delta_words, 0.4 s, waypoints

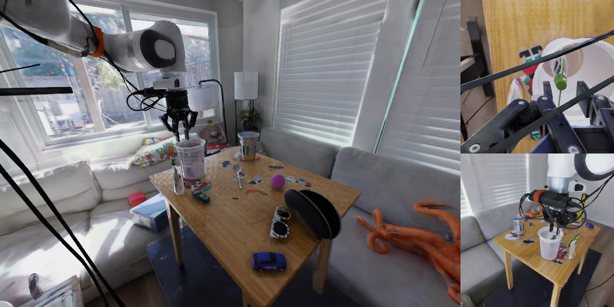R -183 192 630, 0 100 0, 79 0 62, 33. Camera 357, -1 38 92, 100 3 0

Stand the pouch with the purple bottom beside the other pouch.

R right 7 down 23 near 2 ccw 1 close 1
